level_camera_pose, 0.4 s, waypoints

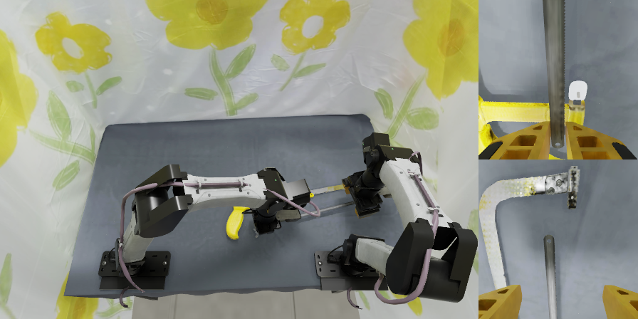R 317 789 307, -1 100 -1, 24 -1 -97, 57. L 51 826 253, -2 100 -2, 24 -1 -97, 9. Camera 872, -2 87 50, 100 2 0
R579697327499600499524499403057 L513706313498600498524499403009

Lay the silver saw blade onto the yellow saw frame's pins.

R579697327499600499524499403056 L514706313499600498523498403000
